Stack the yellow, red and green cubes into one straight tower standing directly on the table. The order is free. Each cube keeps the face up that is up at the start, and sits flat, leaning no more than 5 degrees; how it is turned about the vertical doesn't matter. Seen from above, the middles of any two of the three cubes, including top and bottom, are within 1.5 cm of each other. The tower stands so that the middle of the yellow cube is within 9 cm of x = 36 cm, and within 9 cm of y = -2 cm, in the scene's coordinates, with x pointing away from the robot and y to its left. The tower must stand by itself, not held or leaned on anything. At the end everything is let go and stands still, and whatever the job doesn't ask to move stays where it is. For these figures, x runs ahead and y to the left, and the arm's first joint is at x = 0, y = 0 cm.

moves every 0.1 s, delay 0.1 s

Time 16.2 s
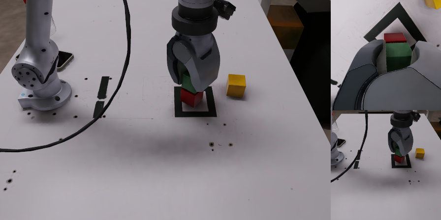C546 R518604374500600500576500435046

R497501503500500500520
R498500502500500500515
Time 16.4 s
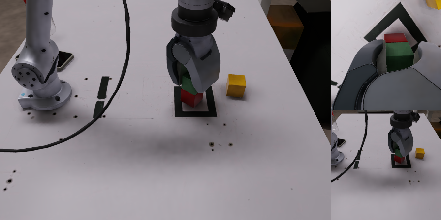C546 R518605375500600500576500435057

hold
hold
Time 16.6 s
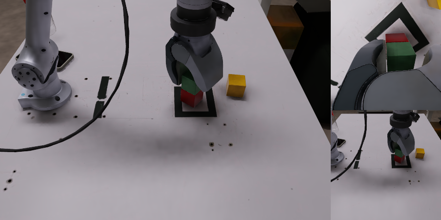C546 R517605375500600500576500435065

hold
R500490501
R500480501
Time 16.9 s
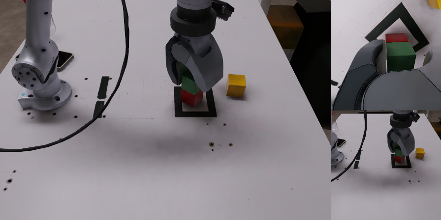C546 R517604375500600500576500435065

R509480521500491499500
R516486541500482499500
